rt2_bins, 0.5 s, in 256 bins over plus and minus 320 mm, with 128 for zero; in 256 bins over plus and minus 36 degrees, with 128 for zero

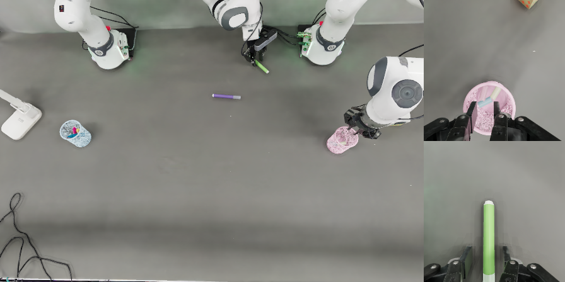R 38 214 16, 26 22 -94, 65 -76 0, 41. L 460 536 149, -13 12 -98, 71 71 -1, 23. Camera 832 34 1057, -34 -4 -94, -1 100 -4

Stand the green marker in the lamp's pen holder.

0 128 128 128 128 128 128 132 128 128 128 128 128 128 186
